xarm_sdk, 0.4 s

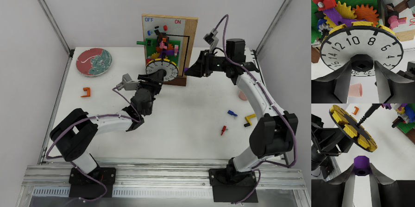R 375 -109 281, 35 88 -33, 65 -48 -59, 26. L 381 13 247, 99 -10 1, -3 -24 97, 41. Camera -169 18 962, 49 2 -87, 1 -100 -1
right.set_servo_cartesian([375.0, -109.0, 280.7, -119.6, -47.5, 1.1])
right.set_gripper_position(242)
left.set_servo_cartesian([380.8, 13.2, 247.2, 89.6, -13.9, 84.3])
left.set_gripper_position(380)

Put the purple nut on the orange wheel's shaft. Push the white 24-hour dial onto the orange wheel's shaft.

right.set_gripper_position(0)
left.set_servo_cartesian([390.7, 12.4, 251.3, 89.5, -13.8, 84.6])
left.set_gripper_position(0)
